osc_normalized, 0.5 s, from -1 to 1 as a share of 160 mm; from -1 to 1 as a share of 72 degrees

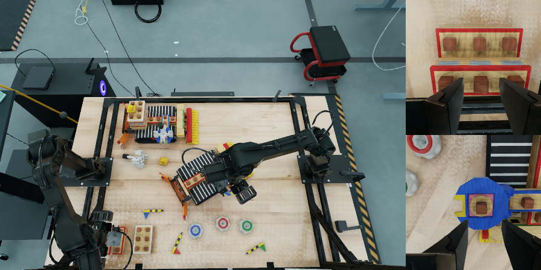R -83 -91 172, 0 0 -100, 87 49 0, 30. L -264 359 81, 0 1 -100, -100 3 0, 33. Camera -304 19 1016, 43 -1 -90, -1 -100 0

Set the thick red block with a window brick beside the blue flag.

[0.000, 0.000, 0.000, 0.000, 0.000, 0.000, 0.23, -0.001, -0.001, -0.001, 0.000, 0.000, 0.000, 1.00]
